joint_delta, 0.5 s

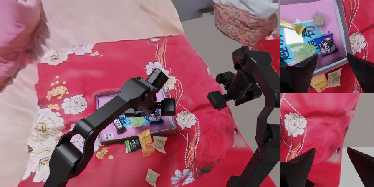R joints -63 106 88 -74 0 -24, 321 -402 108, -3 0 -100, 14 -99 -1, 69. L joints 4 139 130 -61 3 -38, 351 -119 77, 18 -29 -94, -24 -94 25, 64. Camera -57 -3 803, 57 -9 -82, -15 -99 0

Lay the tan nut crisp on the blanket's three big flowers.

R500500500500500500501 L468475467465514909501
